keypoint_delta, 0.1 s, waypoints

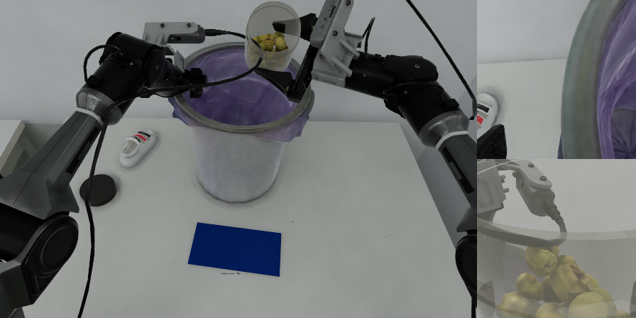R 61 307 489, -86 8 50, 39 -54 75, 80. L -118 424 529, 8 75 66, 100 -5 -6, 77. Camera 690, 1 77 63, 100 -2 0

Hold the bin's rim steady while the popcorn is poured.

R506482527526453562510499490 L505493504505479514515485518
